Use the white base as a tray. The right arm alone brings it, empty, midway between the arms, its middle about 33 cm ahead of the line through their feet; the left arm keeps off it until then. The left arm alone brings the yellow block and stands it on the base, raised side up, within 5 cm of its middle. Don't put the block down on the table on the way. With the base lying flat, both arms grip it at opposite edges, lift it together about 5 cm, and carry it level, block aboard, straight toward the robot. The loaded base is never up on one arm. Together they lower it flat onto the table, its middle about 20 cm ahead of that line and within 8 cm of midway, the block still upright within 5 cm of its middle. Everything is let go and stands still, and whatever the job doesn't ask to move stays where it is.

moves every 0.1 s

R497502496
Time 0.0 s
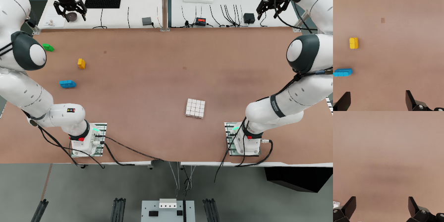C567 R640669467504600494600496507090e628607352 L371669464501599489600500508089e365609353

R494505492
R485512481500499500500
R475519470500498500500
R462527455500496500500
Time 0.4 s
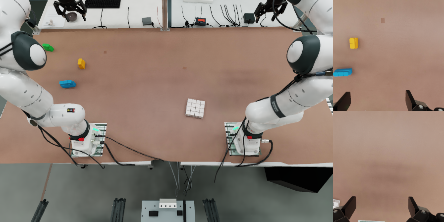C567 R636673463504600492600496509090e628606349 L371669464501599489600500508089e365609353

R453532442501496500500
R448536432501495500494
R447538426501494500494
R447540424501494500492
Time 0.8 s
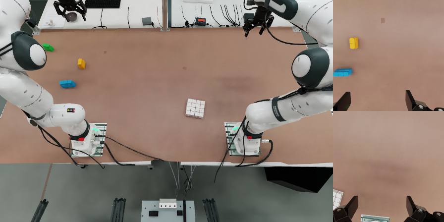C567 R622683447506599490599496517084e626604336 L371669464501599489600500508089e365609353

R448542424501493500500
R448543426501493501495
R449544428501493501500
R450544429501493501495
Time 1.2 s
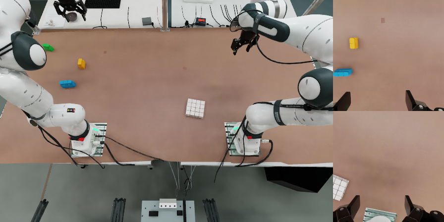C567 R606696427507599488596496526079e626605321 L371669464501599489600500508089e365609353

R450544430501492501500
R451544431502492502495
R452544432502492502500
R454544433501493501495
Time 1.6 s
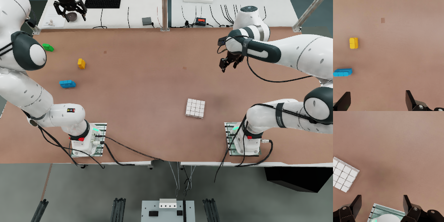C567 R590711407508599486593498537074e628606311 L371669464501599489600500508089e365609353

R455545434501493501500
R456546436501493501495
R456548437501493501500
R458550439501493501500
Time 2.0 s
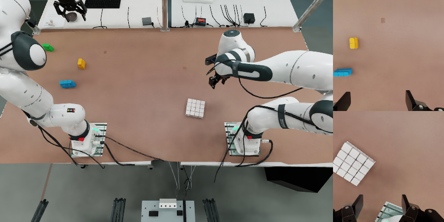C567 R576725388509598485589499546069e629607308 L371669464501599489600500508089e365609353

R459551440501493501500
R461555442501494501500
R461559444500495501500
R466560450499496501500
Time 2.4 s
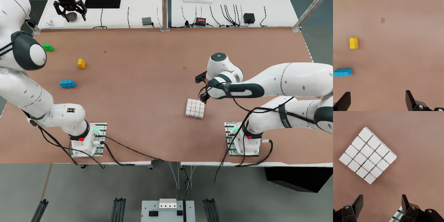C567 R565741371509599488585499553069e628607310 L371669464501599489600500508089e365609353

R471560456498497500500
R479554466
R484548473497501500500
R490536481497502501500
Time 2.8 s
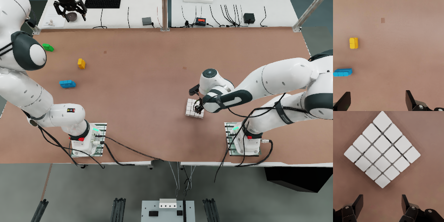C567 R559756361510599487583499556069e619605322 L371669464501599489600500508089e365609353

R494526488
R497515493
R497506497
R498501499
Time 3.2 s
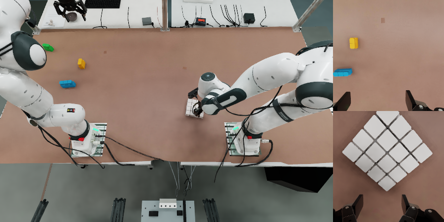C567 R558761359510598484583501556069e615605329 L371669464501599489600500508089e365609353

R498499500
R498499500
R498499500
hold
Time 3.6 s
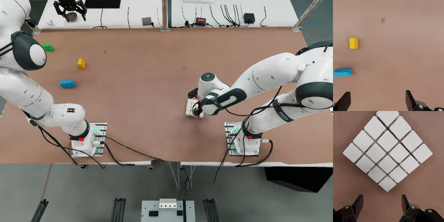C567 R558761359510598484583501555069e615605329 L371669464501599489600500508089e365609353

hold
hold
hold
hold
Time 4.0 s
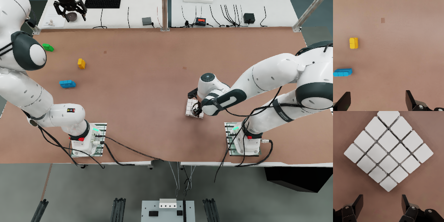C567 R557761359509598485584500555069e614605329 L371669464501599489600500508089e365609353

R502499501
R502499501
R502503503
R503507505
R504518506500498500500
R506528507
R505535503499497499500
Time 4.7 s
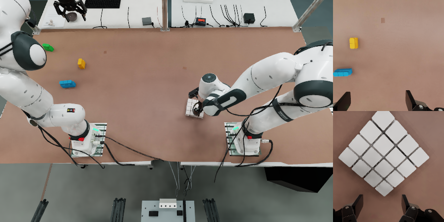C567 R559764362508599488584500555069e613605331 L371669464501599489600500508089e365609353

R503538498498498499500
R500533493496499499500
R499527492496499499500
R498518495497499499500
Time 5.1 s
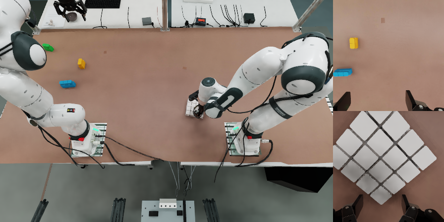C567 R560772360509599487583499555069e608607341 L371669464501599489600500508089e365609353

R497511499
R497507501
R497505502
R497505502
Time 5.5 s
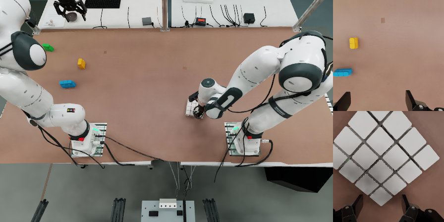C567 R560773360509599487583499556069e607608344 L371669464501599489600500508089e365609353

R497505501
R497505499
R497504498
R498502498
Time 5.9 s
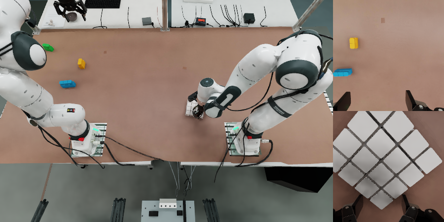C567 R560774360510598486583500556069e606608346 L371669464501599489600500508089e365609353

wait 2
R501498501
R501498501
R501498501
R501498501
R501498501
R501498501
R501498501
R501498501
R501493500
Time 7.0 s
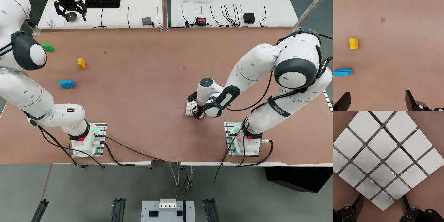C567 R559774360510598485583500556069e605608347 L371669464501599489600500508089e365609353

R501488500
R501477500
R503468499
R506469508
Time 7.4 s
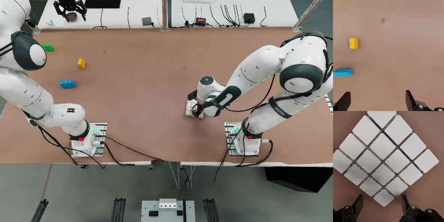C567 R558770361509599486584500554069e608607342 L371669464501599489600500508089e365609353

R508473518
R509489520
R510505518497499500500
R510521511496499500500
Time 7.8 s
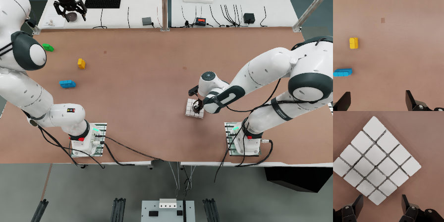C567 R560765367509599490584498555069e611606336 L371669464501599489600500508089e365609353

R508531506495498499500
R503532500495499500500
R500530495495500500500
R497521495495501501500
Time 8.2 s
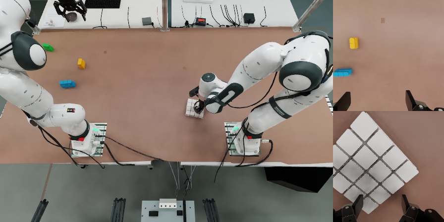C567 R562771369510599489582498557070e609607344 L371669464501599489600500508089e365609353

R496514497496501501500
R496509498496501501500
R497509498496501500500
R497509498496501500500
R497509498496501500500
R497509498496501500500
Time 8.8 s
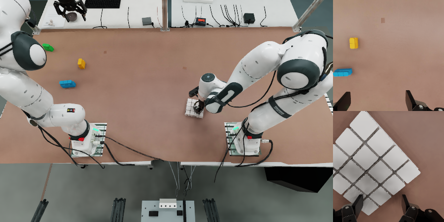C567 R561772369510599489582498557069e608608346 L371669464501599489600500508089e365609353

R498509497496501500500
R498509497496501500500
R499509497496501500500
R499509497496501500500
R499509497496501500500
R499509497496501500500
R499503497496501500500
R499496498496501500500
R499483498496501500500
R500471498496500500500
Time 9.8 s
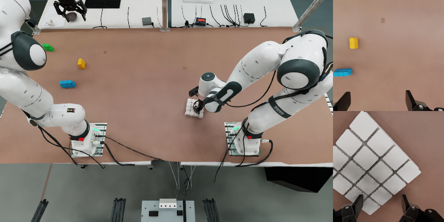C567 R561771368509599486584500554069e608607345 L371669464501599489600500508089e365609353

R499469492
R499470486
R498487477
R498503470
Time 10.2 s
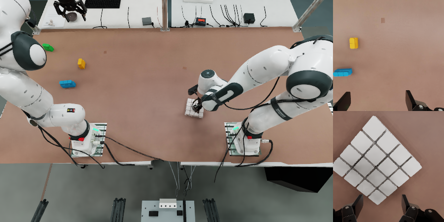C567 R558765366509599486583500555069e611606337 L371669464501599489600500508089e365609353

R502520474
R503531481
R503531488
R501528490497501500500
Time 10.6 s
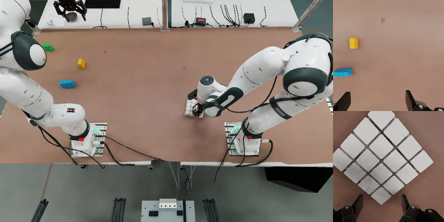C567 R559770362510599488582498557069e608607340 L371669464501599489600500508089e365609353

R501520493496501500500
R501512497497501500500
R500506499
R499502500
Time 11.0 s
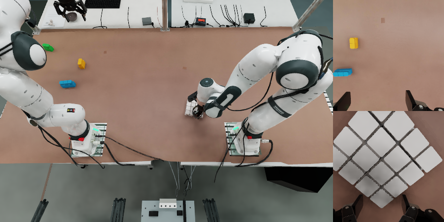C567 R559774360510599486583499556069e606608346 L371669464501599489600500508089e365609353

R498502501
R499502500
hold
R500502499
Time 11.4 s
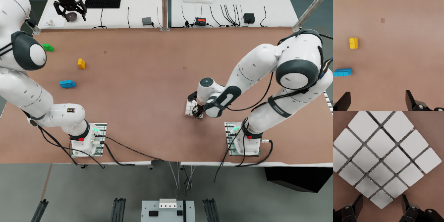C567 R559774361510599486583500556069e606608347 L371669464501599489600500508089e365609353

R499502499
R499501499
hold
hold
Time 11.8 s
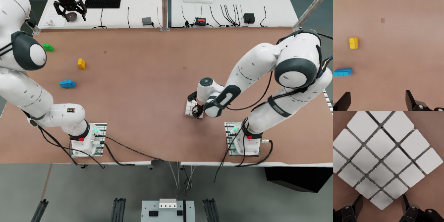C567 R559774361510598485583500555069e606609348 L371669464501599489600500508089e365609353

hold
hold
hold
R500499499500499500460
R501499500500500500460
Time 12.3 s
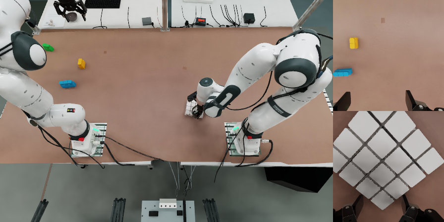C567 R559774360510598485583500556069e605609348 L371669464501599489600500508089e365609353

R501499500500500500460
R501499501500500500460
R501499500500500500465
R501499500500500500471
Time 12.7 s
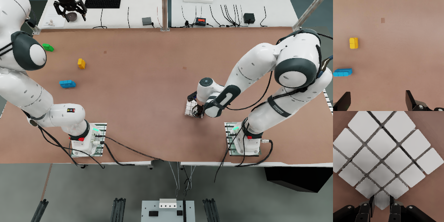C567 R559774361510598485583500556028e605609348 L371669464501599489600500508089e365609353

R501499500500500500473 L497505501
R501499500500500500473 L493509501
R501494500500500500473 L483523503
R501489500 L473535505
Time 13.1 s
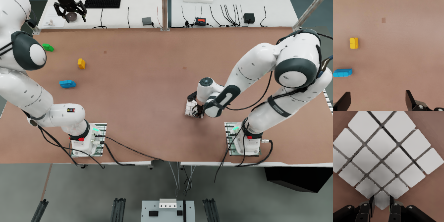C567 R559774360509598485583501555028e606608347 L369672464501599489600500509089e365609353

R497476504 L460553507502501500491
R494464508 L452565508503502500491
R480457521503497499490 L447574507503502501486
R468454531504496500490 L446578506503502501494
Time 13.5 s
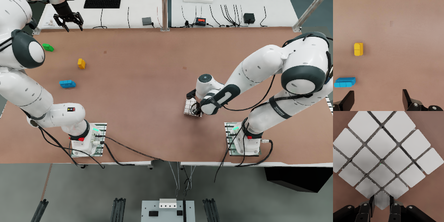C567 R557769361510598483583501555028e608607341 L358688467502600492600499509080e363609354

R452461541503494500490 L448579505503502501490
R442471549501492500490 L449578506503502501495
R434484554500491499490 L451578506503502502490
R428495555498492499490 L452579507504503502494
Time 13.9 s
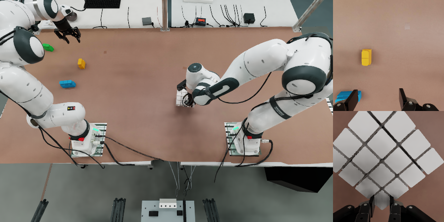C567 R540756376510599490576498565028e608608343 L340716470502600495600499509068e359612360

R426508554496493499490 L455580507503503502491
R425517554495494499490 L457581506503503502500
R432526550496496498490 L464577506502502501500
R438531544497498497490 L470573506502502501500
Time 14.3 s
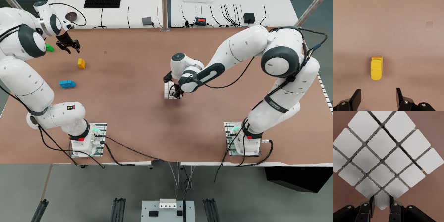C567 R520757391510599488571501571028e599616363 L328740471501600498600499508061e355617370

R453536532499500497490 L479561505
R464537524500501497490 L486551504
R479532515501501497490 L493534503
R490525511501501496490 L496521503
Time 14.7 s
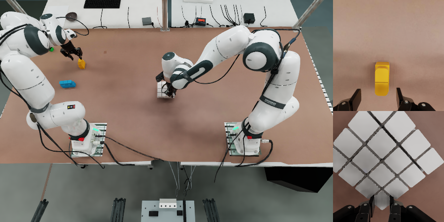C567 R509766397510598486570504572028e591626374 L324757472500600498600500508061e351623378

R496516508502502496490 L497508503
R499509507503502497490 L497501503
R501505506503502497490 L497497503
R502504505503501497490 L497497503
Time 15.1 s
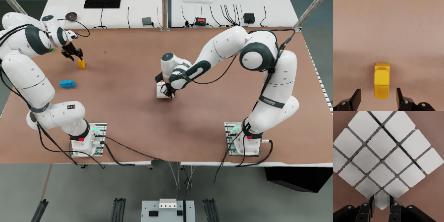C567 R508768397510598485570504571028e590629376 L324759472500600498600500508061e351624379

R502504505503501497490 L497497503
R502504505503501497490 L497497503
R501504504502501497490 L498497502
R501503502 L498498501
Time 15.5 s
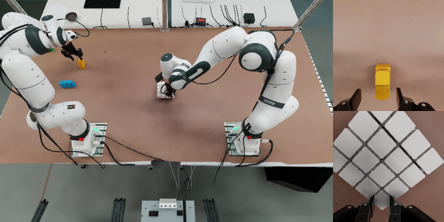C567 R508769398512598487571501571028e589629375 L324759472500600499600500506061e351624379

R500502501 L499498501
R500502501
R500502501
hold
